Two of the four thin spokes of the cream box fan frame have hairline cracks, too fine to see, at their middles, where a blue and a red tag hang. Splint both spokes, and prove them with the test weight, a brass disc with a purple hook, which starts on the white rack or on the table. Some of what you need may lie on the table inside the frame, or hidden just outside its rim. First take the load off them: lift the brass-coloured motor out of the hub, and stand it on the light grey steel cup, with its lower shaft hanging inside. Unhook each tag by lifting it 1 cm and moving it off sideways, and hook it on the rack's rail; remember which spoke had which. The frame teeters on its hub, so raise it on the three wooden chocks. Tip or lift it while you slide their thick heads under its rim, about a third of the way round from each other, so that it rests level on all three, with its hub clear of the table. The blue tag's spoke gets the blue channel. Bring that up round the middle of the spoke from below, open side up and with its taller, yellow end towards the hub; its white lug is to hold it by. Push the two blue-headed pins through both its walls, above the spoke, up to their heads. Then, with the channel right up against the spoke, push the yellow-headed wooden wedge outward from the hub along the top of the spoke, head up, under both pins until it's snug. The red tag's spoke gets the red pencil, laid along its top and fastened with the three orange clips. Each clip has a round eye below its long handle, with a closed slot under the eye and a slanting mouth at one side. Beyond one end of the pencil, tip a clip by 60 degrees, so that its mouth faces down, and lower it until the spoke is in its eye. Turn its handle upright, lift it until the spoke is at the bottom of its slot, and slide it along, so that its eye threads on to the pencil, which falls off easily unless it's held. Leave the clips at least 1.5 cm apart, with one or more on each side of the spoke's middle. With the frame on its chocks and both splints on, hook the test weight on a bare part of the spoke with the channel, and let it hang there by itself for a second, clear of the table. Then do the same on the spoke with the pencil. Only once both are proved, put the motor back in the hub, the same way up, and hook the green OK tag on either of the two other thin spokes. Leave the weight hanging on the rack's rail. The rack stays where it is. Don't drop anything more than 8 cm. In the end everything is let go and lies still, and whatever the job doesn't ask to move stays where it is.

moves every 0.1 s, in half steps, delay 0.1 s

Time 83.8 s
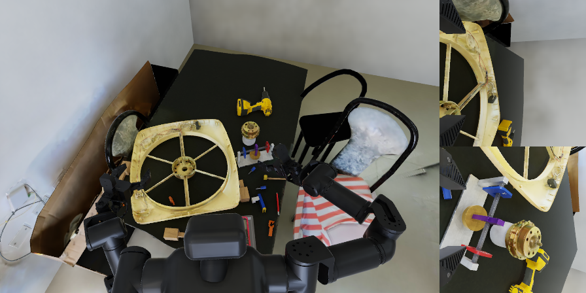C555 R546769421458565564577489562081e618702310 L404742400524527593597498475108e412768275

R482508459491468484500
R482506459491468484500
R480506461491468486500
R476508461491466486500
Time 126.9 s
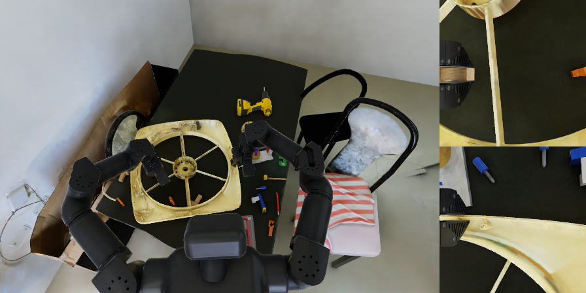C555 R512782420489598520401492486007e571694355 L410788409486597522415500447018e384683335

R502510498500500502494 L500514502
R504510498502500502494 L500514502
R502508498 L500508502
R502504498
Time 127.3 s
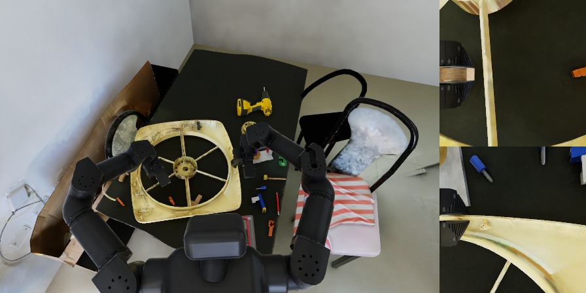C555 R512783419488597520401490487007e572695354 L410790409486597522415500447018e385684336

hold
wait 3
R502504498
R502508498498500502494 L500502502
R502508498 L498504504
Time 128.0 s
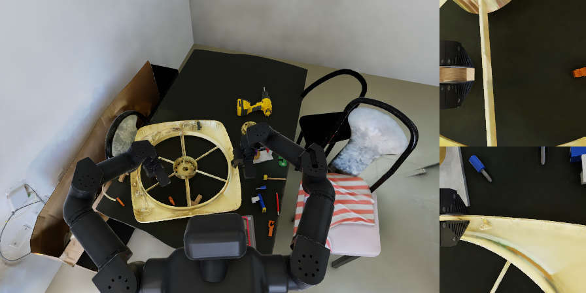C555 R512784419487597520401489487007e573695354 L410791409486596522415500447018e385684336

R502508498498500502494 L498504504
R502506498 L500504502
L500504502
hold
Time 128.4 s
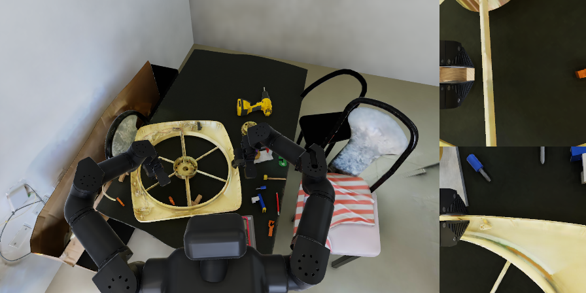C555 R513785419486597520402488487007e573695354 L410791410486596523415500447018e385684337

hold
hold
hold
L500502502
L498502504
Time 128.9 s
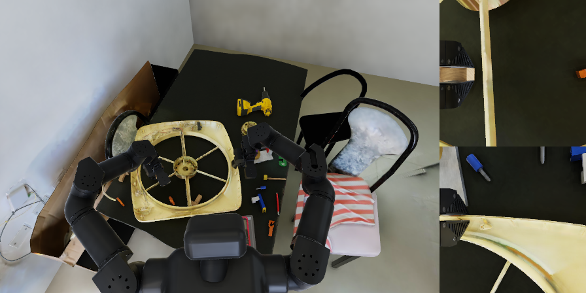C555 R513785419486597520402488487007e573695354 L410792410486596522415500447018e386685337

L496502508
L493502512
L496502510
L496500510
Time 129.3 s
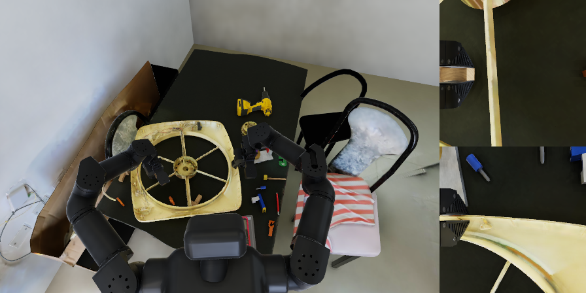C555 R513785419486597520402488487007e573695354 L408792412486596522415500447018e387685338

L495500512
L496500510
L494500510
L493500512
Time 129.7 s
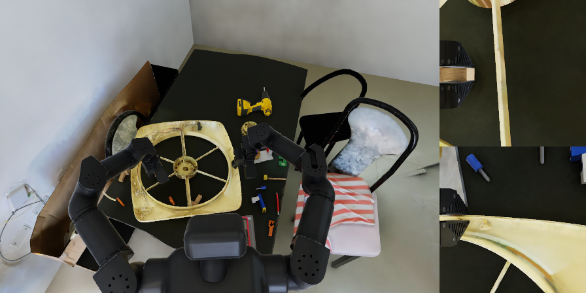C555 R513785419486597519402488487007e573695354 L407792414486596522415500447018e388686339

L496500510
L496500510
L495500512
L496500510
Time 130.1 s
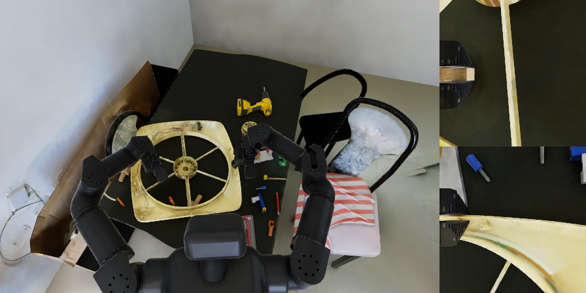C555 R513785419486597519402488487007e573695354 L406792416486596522415500447018e389687340

L496500510
L494500510
L496500510
L496500510
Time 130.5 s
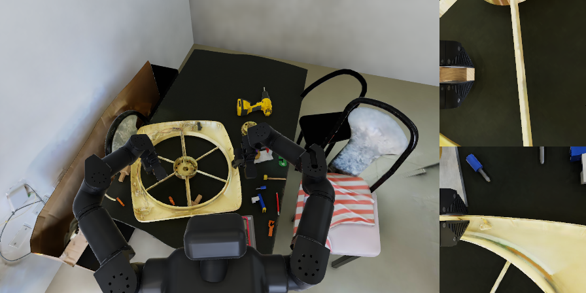C555 R513785419486597519402488487007e573695354 L405792418486596522415500447018e391688341

L495500512
L494500510
L494500510
L494500510
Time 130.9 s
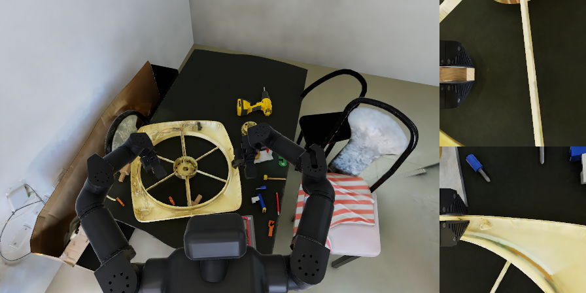C555 R513785419486597519402488487007e573695354 L404792420486596522415500447018e392688342

L496500510
L496500510
L495500512
L496498510
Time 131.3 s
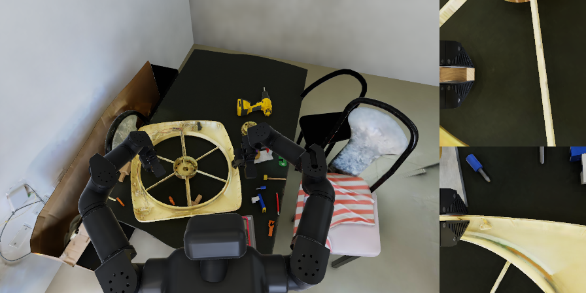C555 R513785419486597519402488487007e573695354 L402792422486596522415500447018e394690343

L498498504
hold
hold
hold
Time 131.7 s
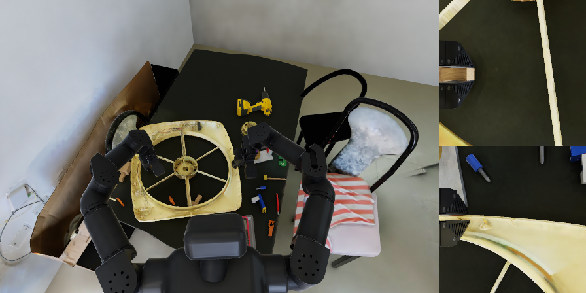C555 R513785419486597519402488487007e573695354 L402792423486596522415500447018e395690344

L502500500500500500514
R500498500 L502500500498500500513
L500500500498500500511
L500500500500500500505
hold
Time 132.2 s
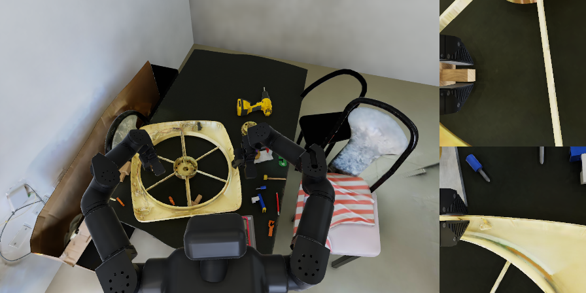C555 R513785419486597519402488487007e573695354 L402792423486597522415500447029e395690344

hold
L496500500
hold
hold
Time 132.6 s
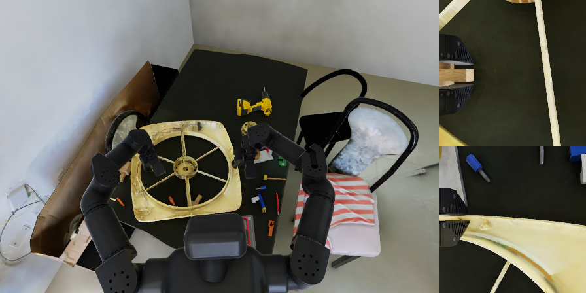C555 R513785419486597519402488487007e573695354 L402792423486597522415500447029e395690344

hold
L502486498
L504474494
L506452490
L511438486
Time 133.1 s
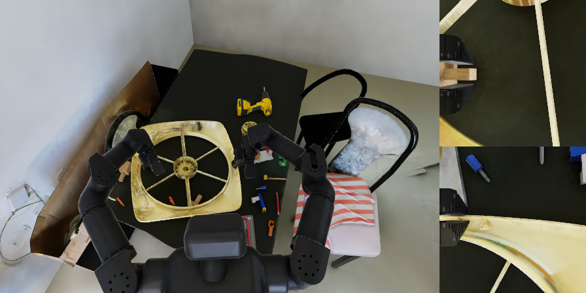C555 R513785419486597519402488487007e573695354 L402788421486597521415499447029e393687342

L506432490502486494500
R498498500 L500436492503474488500
R498494500502500498493 L492444494505470484500
R498492502504500496493 L492448496505468484500e461494468
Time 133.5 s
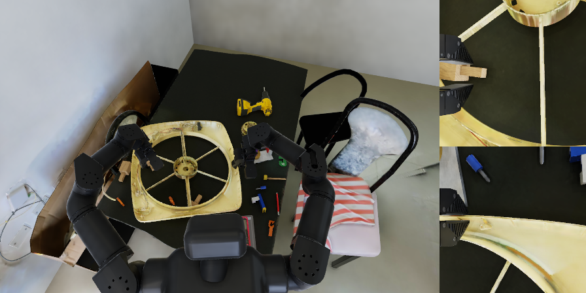C555 R513784419487597520401489487007e573695354 L402775419489597521425506435029e386682337

R498492502 L490454496503466486500
R498492502502500498493 L492458496503466484500
R498490500502500496493 L486464493505468484500
R496488500 L480470493505468484500
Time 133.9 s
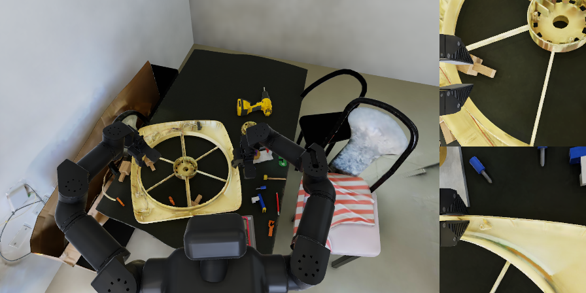C555 R513783419489597521401492486007e574694354 L399766418494597522445515418029e380680330

R496486502504500498493 L480476489503466484500
R494484504 L478480489503466486500
R494484504504500498493 L476484489503468486500
R494482504 L477486487503468484500
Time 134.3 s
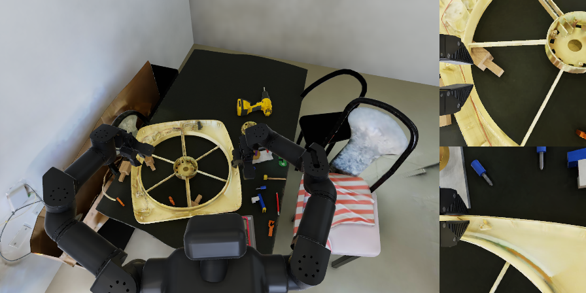C555 R513782418492597523401495486008e574694354 L395763417499597523466521408029e374680324

R492482502504500498493 L473488487503466484500e470518465
R494482502 L473490487503466486500e472520465
R494482502504500500493 L475496487503466484500
R494482504506500498493 L475498487503468484500
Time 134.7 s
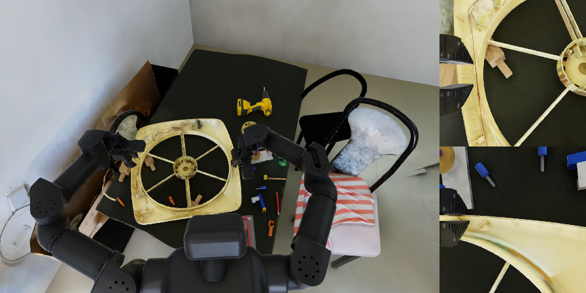C555 R513779418494597525401498486008e574692354 L388760414504597525496526403029e368683317

R492482504 L469498487503466486500
R492482504504500498493 L471498487505466484500
R494482504 L473500487505466484500
R494482504504500500493 L471502485503466486500
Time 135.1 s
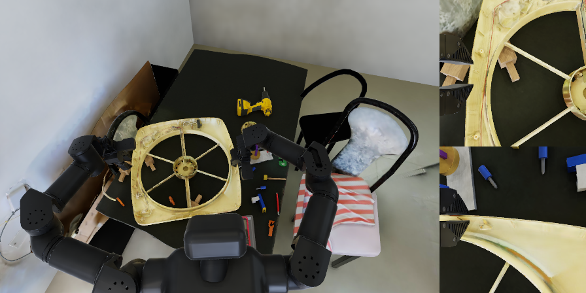C555 R513777418496596526401500485008e575691353 L382761411507596529520527406029e364686311

R494482504504502498493 L473502487503468486500
R494482502504502498493 L472504489503468484500
R494486504 L472508489503466484500
R494490506 L474512489503466486500
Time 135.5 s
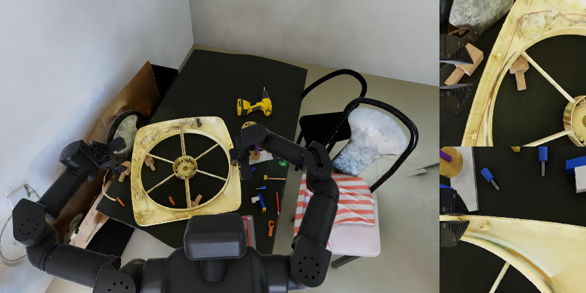C555 R512775418498596528401503486008e575690353 L376761409510594533545525415029e362688305

R494492506 L477518487503466486500
R494492506 L478518489503468484500
R494492506 L478522489503468484500
R494492506 L476524491503466486500
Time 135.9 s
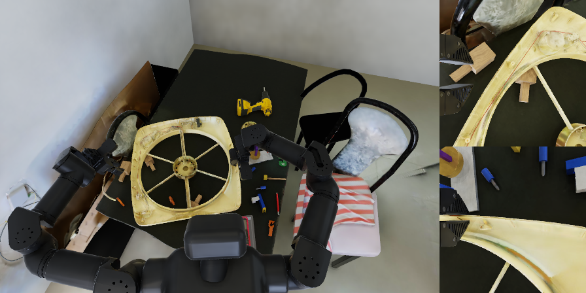C555 R512775418498596528401503486008e575690353 L371765407512591539570520432029e360691300

R496494504 L478528489503466486500
R496494504 L482530491503466486500
R496494504 L482536491503466486500
R496496504 L484538493503466484500
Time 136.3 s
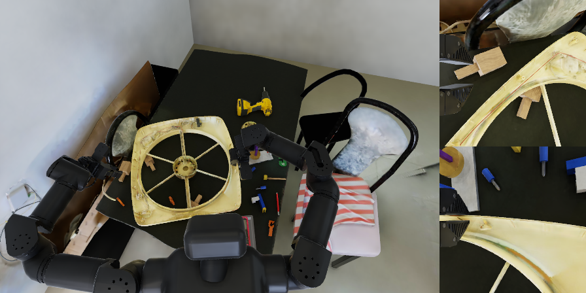C555 R512775418498596528401503486008e575690353 L367771405511589544587513452029e359694297

R496496502 L484540491501468486500
R496496502 L486536493500474490500
R496496502 L492530496500480490500
R496496502 L494518498500488494500
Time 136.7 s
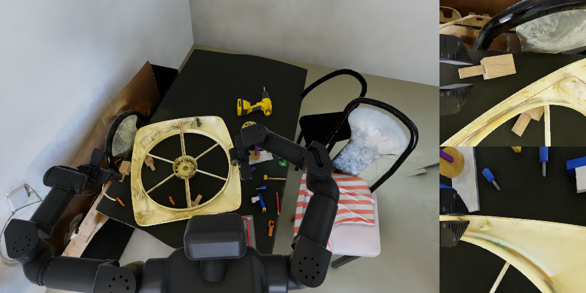C555 R512775418498596528401503486007e575690353 L365777404510588547595506469029e358695295

R496496502 L494516498500490496500
R496496502 L498516500502490496500
R496496502 L494518496500490496500
R498496502 L496518496500490494500
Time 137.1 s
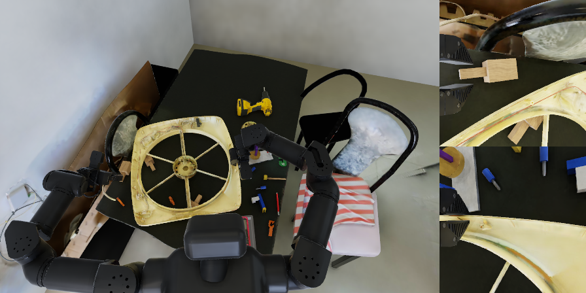C555 R512775418498596529401503486007e575690353 L364780404509587548597503476029e358696295

L496518498500488496500
L496518496500488496500
L498512498500494496500
L498508498
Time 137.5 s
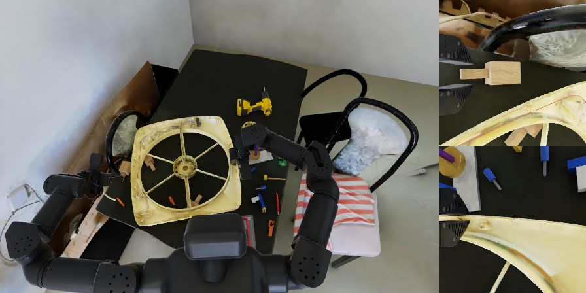C555 R512775418498596529401502486007e575690353 L363783404508587549599500484029e358697294

L500504498
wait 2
L502508500500500500510
L502514502500498500510
L502526506498498500508
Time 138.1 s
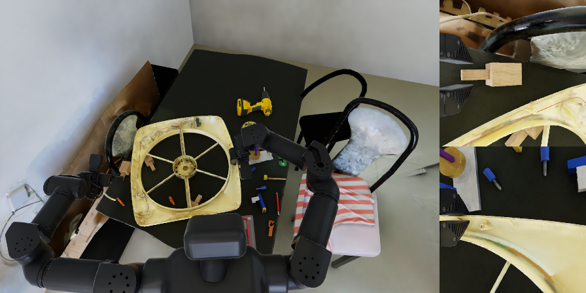C555 R512774418498596529401502486007e575690353 L363784404508586550599500484034e358697294

L504530510
L502524506
L502520506
L502518508
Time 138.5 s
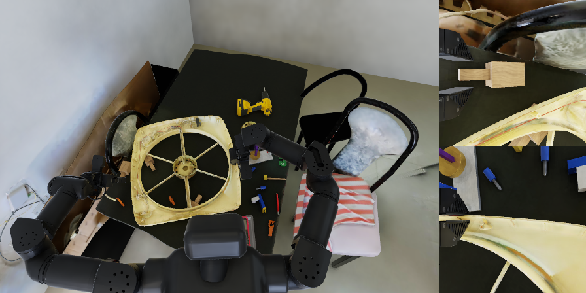C555 R512774418498596529401502486007e575690353 L364789406507587549599500485039e359698297

L504518506
L500512504
L502512504
L502512506
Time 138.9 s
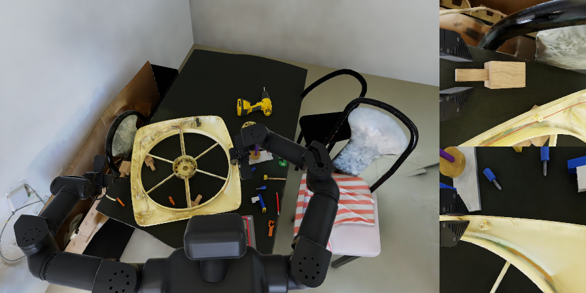C555 R512774418498596529401502486007e575690353 L364791407507587549599500485039e359698300

L504516506
L502512506
L502508502
hold
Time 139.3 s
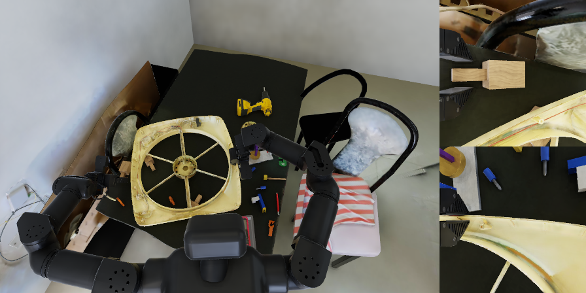C555 R512774418498596529401502486007e575690353 L364794408507587549599500485039e360698301

hold
hold
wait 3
L500500502500498500461
L500500502500498500461
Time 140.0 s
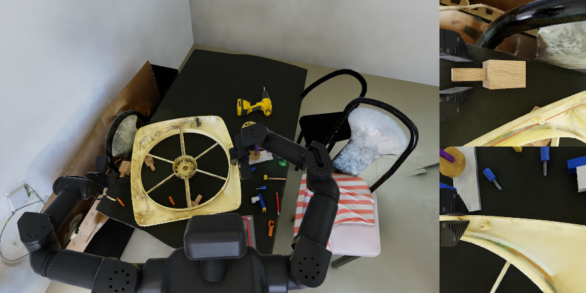C555 R512774418498596529401502486007e575690353 L364794408507587549599500485035e360698301

L500500500500500500471
L500498500500500500484
L500498500500500500483
L500498500500500500483
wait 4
R498500500 L500486500
R498498500 L500470500
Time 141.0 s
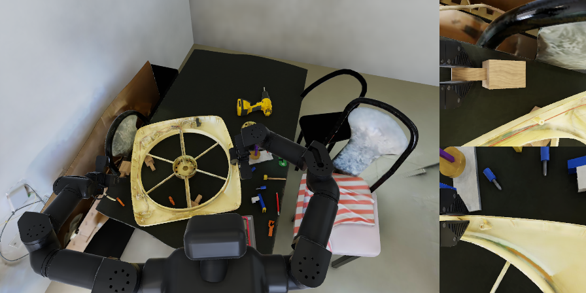C555 R512774418498596529401502486007e576690353 L364794407507587548599500486018e360698301

R498496500502500500493 L498444504
R498496500 L500426506
R500498498 L500424508
L502424510
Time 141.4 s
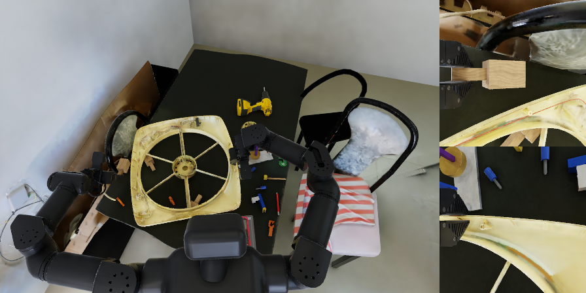C555 R512774418498596529401502486007e576690353 L364782407507588548599499486018e359696299

L502424506
L502420508
L502446508
L520452509
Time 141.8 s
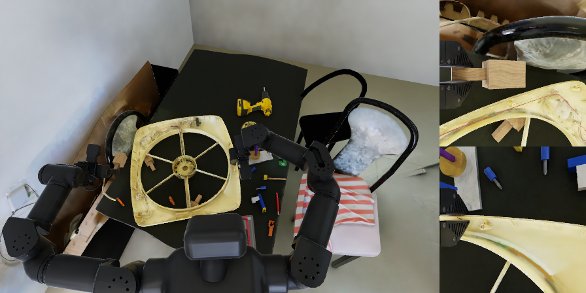C555 R512774418498595530401502486007e576690353 L365770407507587548599500486018e359693297

L538448506
L546434512
L557450515504504500490
L565468515
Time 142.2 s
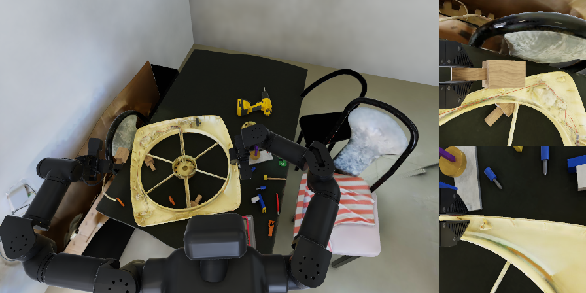C555 R512774418498595530401502486007e576690353 L373759409507587549599500486018e359691299

L574480511
L546484510e505506514
L546492510e505510516
L560498511
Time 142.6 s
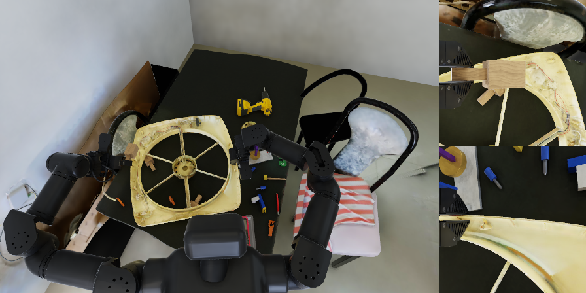C555 R512774418498595530401502486007e576690353 L384757410507587549599500486018e360691302

L578500511500504500490
L548498508
L546498508
L558498511
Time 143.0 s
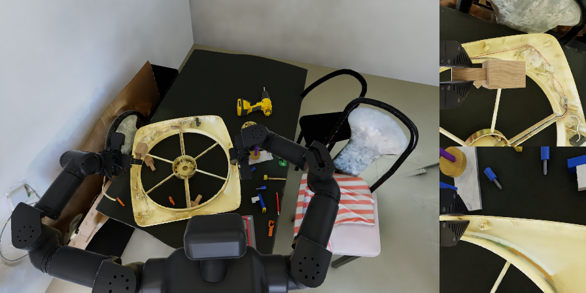C555 R512774418498595530401502486007e576690353 L395757412507587549599500485018e362691306

L578500509
L548502506
L546502506
L560500509500502500490
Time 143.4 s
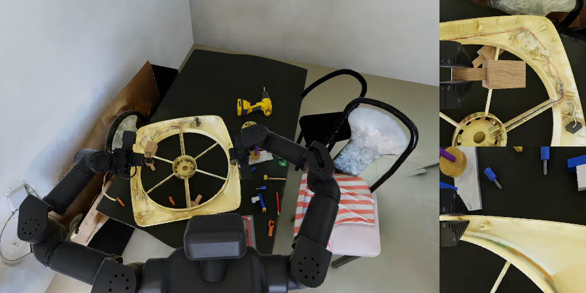C555 R512774418498595530401502486007e576690353 L407756413507587549599500485018e364690311

L578500509
L548500506e511510523
L546502506e511512523
L560500509
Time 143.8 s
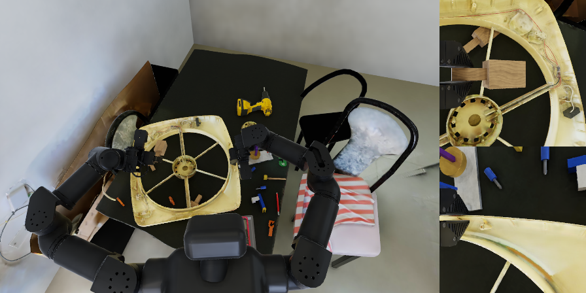C555 R512774418498595530401502486007e576690353 L418757414508587548598500483018e366690316

L578498509
L548500508
L548500508
L560500511500500500490
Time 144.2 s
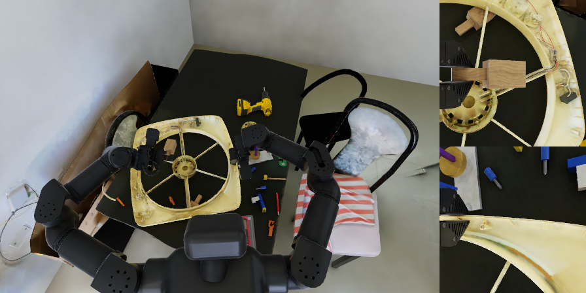C555 R512774418498595530401502486007e576690353 L430756416508587549599500483018e371691322

L578500507
L546502506
L546502506502502500490e519512523
L558500509e529514531
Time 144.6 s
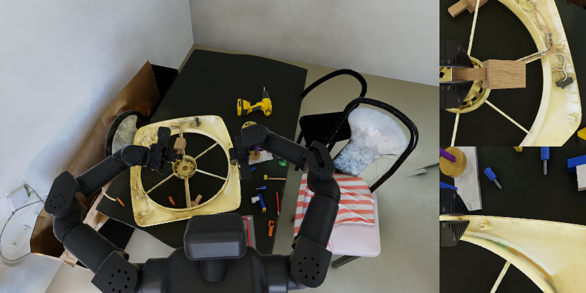C555 R512774418498595530401502486007e576690353 L442757418508587549598501482018e376691329

L578500509
L548498508
L546500508
L557498513500500500490
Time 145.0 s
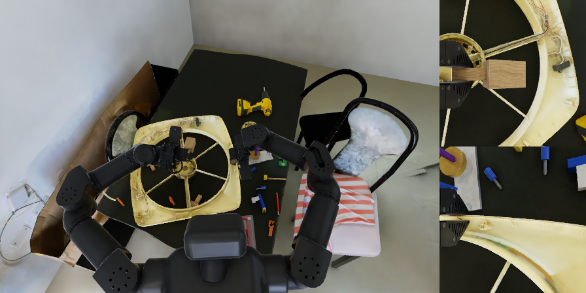C555 R512774418498595530401502486007e576690353 L453757419508587549598501482018e382692335

L578500507
L546500508
L544504508
L556508510
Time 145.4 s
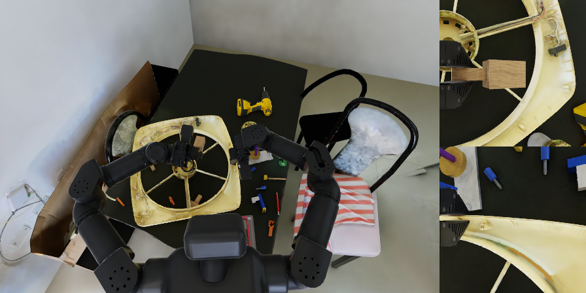C555 R512774418498595530401502486007e576690353 L465757421509587549598501481018e389693340

L576510507500502498490e551522532
L546508506e531520519
L540520508
L546536510
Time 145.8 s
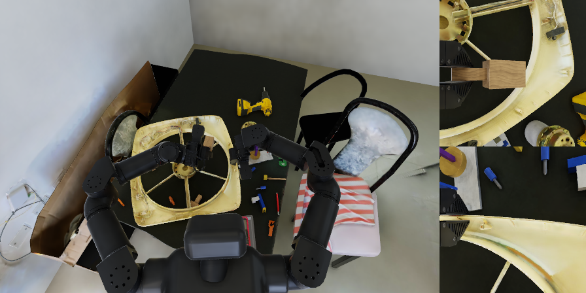C555 R512774418498595530401502486007e576690353 L476759422510587549598500480018e397696345

L554544504
L532530503498502500490
L512530505
L502534506
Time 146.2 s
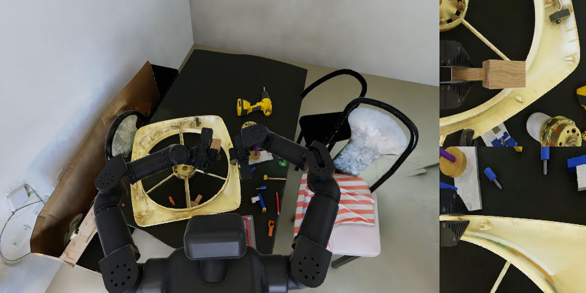C555 R512774418498595530401502486007e576690353 L484766423511587549598500479018e402699347

L504538498
L504530498
L504524502e504524500
L502518502e504522500
